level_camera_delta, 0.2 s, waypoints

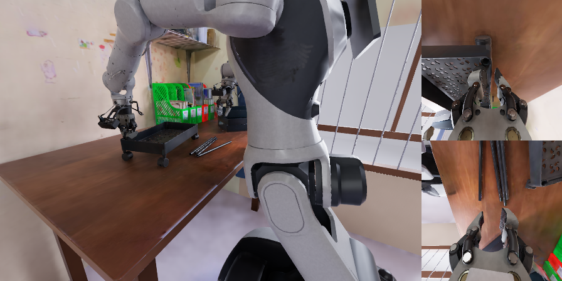R 64 165 957, -19 94 -29, -83 0 56, 36. L -364 237 743, 0 100 -1, -96 0 29, 11. Camera 317, 0 31 95, 100 0 0

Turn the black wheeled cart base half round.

R500500500500500500490 L500494500500498500541
